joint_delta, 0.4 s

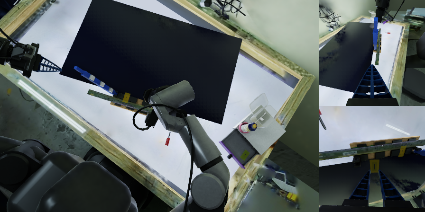R joints -115 -40 92 -82 66 -64 -42, 425 48 83, 9 25 -96, -29 93 22, 22. L joints 78 89 69 -91 -13 -80 5, 271 396 186, 41 -75 -53, -88 -48 1, 0. Camera 249 -66 927, 18 9 -98, 60 -80 4

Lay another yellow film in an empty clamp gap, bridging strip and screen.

R497600499510543532588478
